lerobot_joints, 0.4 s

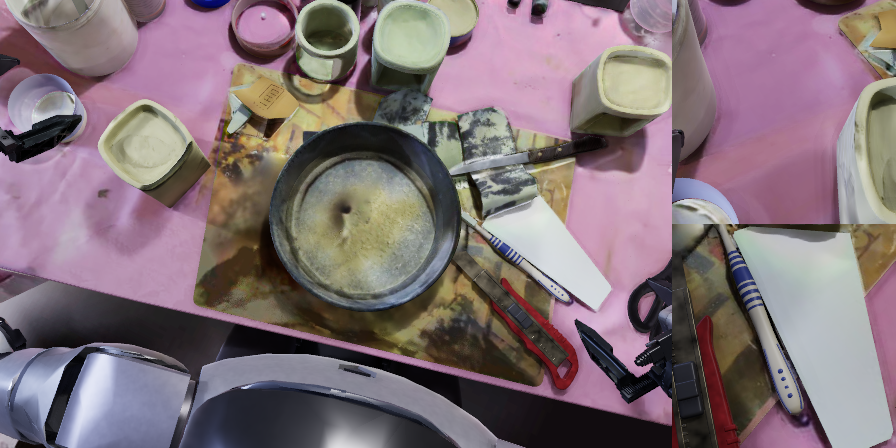R joints 23 -36 -43 -30 11 37 77, 167 -254 120, 55 50 -67, 66 -75 -2, 81. L joints 3 60 50 -1 -13 45 -82, 232 338 180, 68 -41 -61, -49 -87 4, 81. Camera 82 14 729, 16 4 -99, 23 -97 0
{"right_j1.pos": 22.9, "right_j2.pos": -35.8, "right_j3.pos": -42.9, "right_j4.pos": -29.6, "right_j5.pos": 10.5, "right_j6.pos": 37.1, "right_j7.pos": 77.3, "right_grip.pos": 100, "left_j1.pos": 3.3, "left_j2.pos": 59.9, "left_j3.pos": 50.0, "left_j4.pos": -0.6, "left_j5.pos": -12.8, "left_j6.pos": 45.0, "left_j7.pos": -82.4, "left_grip.pos": 100}

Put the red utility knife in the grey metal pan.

{"right_j1.pos": 27.1, "right_j2.pos": -33.7, "right_j3.pos": -30.6, "right_j4.pos": -18.6, "right_j5.pos": 9.0, "right_j6.pos": 13.4, "right_j7.pos": 73.8, "right_grip.pos": 100, "left_j1.pos": 3.3, "left_j2.pos": 59.9, "left_j3.pos": 50.0, "left_j4.pos": -0.6, "left_j5.pos": -12.8, "left_j6.pos": 45.0, "left_j7.pos": -82.4, "left_grip.pos": 100}
